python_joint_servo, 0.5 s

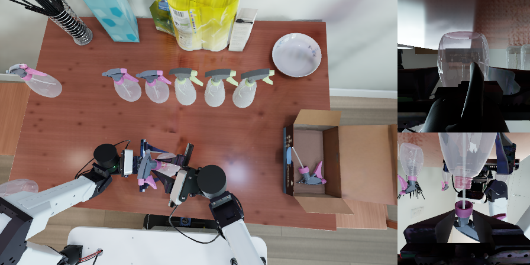R joints 26 93 43 30 -44 -21, 310 -2 177, 27 94 -23, -96 26 -10, 29. L joints -26 119 44 48 58 24, 316 2 57, 9 -97 -25, 100 9 1, 77. Camera 310 -146 713, 18 7 -98, 6 -100 -6
right.servo_j([0.462, 1.619, 0.747, 0.530, -0.761, -0.361])
right.gripper.move(0.029)
left.servo_j([-0.451, 2.073, 0.775, 0.830, 1.013, 0.424])
left.gripper.move(0.077)

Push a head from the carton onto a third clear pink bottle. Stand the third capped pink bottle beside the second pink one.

right.servo_j([0.456, 1.657, 0.734, 0.539, -0.755, -0.410])
right.gripper.move(0.000)
left.servo_j([-0.449, 2.078, 0.773, 0.810, 1.005, 0.427])
left.gripper.move(0.036)
